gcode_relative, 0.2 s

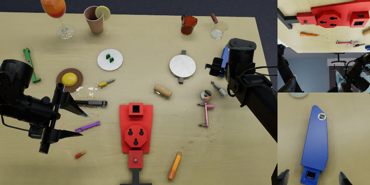R 571 -330 62, 67 -22 -71, -30 -95 0, 56. L 328 132 193, -8 -74 -67, 100 -9 -1, 49. Camera 158 -11 746, 42 0 -91, -1 -100 0

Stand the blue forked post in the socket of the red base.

T1 G91 G1 X8.5 Y-1.9 Z-7.6 A0.0 B-0.1 C0.0 S56.9
T2 G91 G1 X0.0 Y0.0 Z0.0 A0.0 B0.0 C0.0 S47.9
